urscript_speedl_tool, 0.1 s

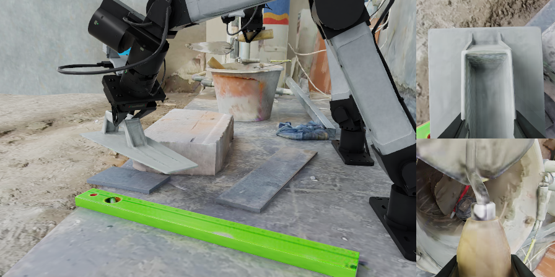R 136 -2 1306, -6 77 63, 4 -63 78, 33. L -165 156 712, -39 78 49, 79 2 61, 30. Camera 305, 0 27 96, 100 0 0

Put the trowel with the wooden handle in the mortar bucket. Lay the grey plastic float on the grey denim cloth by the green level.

speedl(in_tool([-0.089, 0.053, -0.022, -0.18, -0.19, -0.05]), a=5) # right
rq_move(255) # right
speedl(in_tool([-0.078, -0.059, -0.029, 0.07, -0.03, -0.11]), a=5) # left
rq_move(255) # left
